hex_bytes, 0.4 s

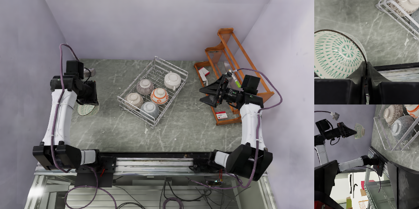R 239 646 450, -86 20 46, 28 95 11, 90. L -262 717 436, 15 90 42, 98 -17 2, 4. Camera 957, 4 86 52, 100 -4 0

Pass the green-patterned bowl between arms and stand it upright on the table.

8077FD7FB80080080000073178EAA89B67FE8A4FFF
